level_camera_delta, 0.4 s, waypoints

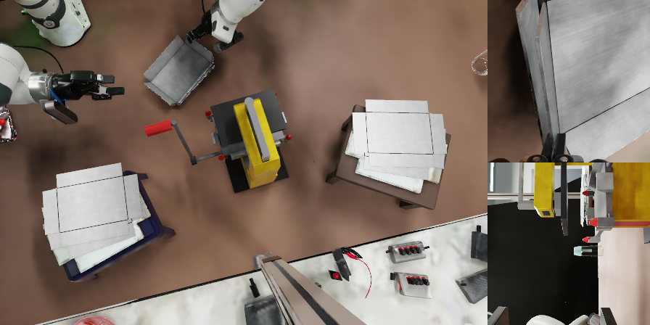R -361 846 405, 100 0 3, 0 100 1, 70. L -185 1017 662, -65 76 3, -57 -47 -67, 3. Camera 1078, 0 98 21, 100 0 0

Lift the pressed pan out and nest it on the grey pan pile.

R500500500500500500501 L501497500500500501513
